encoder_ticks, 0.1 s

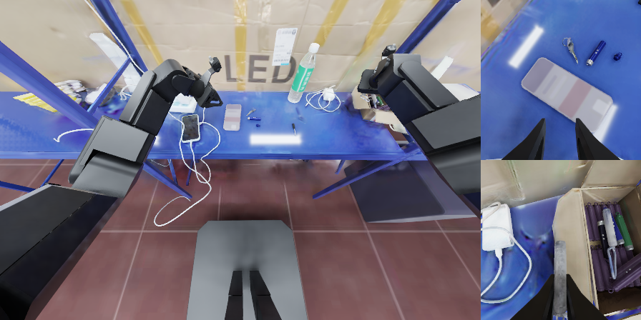R joints -53 41 40 -62 -43 -27 63, 729 -482 106, 53 -33 -78, -36 -92 14, 11. L joints 45 -23 -29 75 49 -38 -69, 667 110 107, 36 -56 -75, -87 -50 -5, 28. Torso joints 100. Base. Camera 218 29 446, 49 0 -87, -1 -100 0
1450,2517,2504,1341,1553,1738,2759,11,2561,1789,1718,2907,2603,1613,1262,28,100,0,0,2048

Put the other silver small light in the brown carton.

1438,2517,2492,1395,1559,1795,2742,0,2579,1795,1696,2876,2605,1573,1263,28,100,0,0,2048
